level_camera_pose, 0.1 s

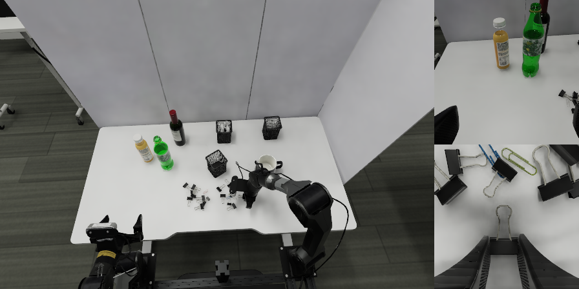R 106 1017 358, -14 99 0, 18 2 98, 24. L -320 771 199, -4 46 88, 100 4 3, 99. Camera 1040, -2 85 53, 100 2 0
R527754340486599500518502598024 L420693300496546588600504503099

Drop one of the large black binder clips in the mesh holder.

R526744341485599502518501598016
